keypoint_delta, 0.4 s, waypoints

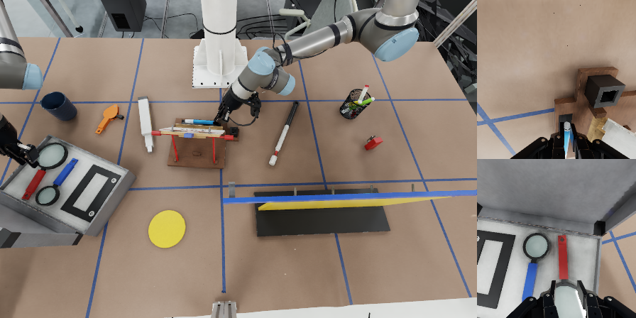R -636 676 280, -5 97 -25, -98 0 22, 40. L -54 769 519, -51 85 -16, -4 -21 -98, 15. Camera 804, 4 91 41, 100 -5 0

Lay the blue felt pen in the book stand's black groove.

R499549485505500497495500498 L520467506499498489500503512
